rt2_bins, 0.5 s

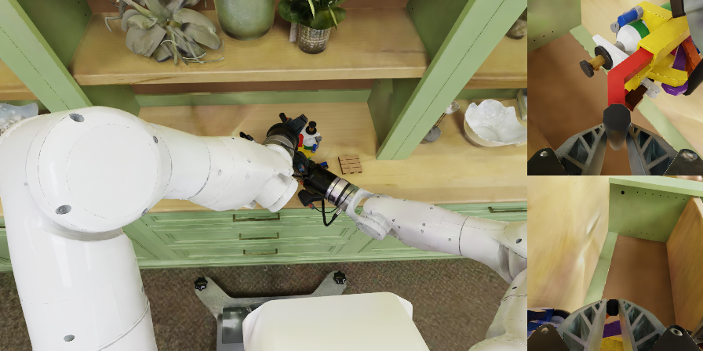R 543 -35 107, 66 74 -8, -7 17 98, 13. L 580 -33 211, 83 -26 -49, -22 66 -72, 15. Camera 85 53 809, 50 -2 -87, -5 -100 0

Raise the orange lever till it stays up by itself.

0 128 128 128 130 130 129 177 128 128 128 128 128 128 255
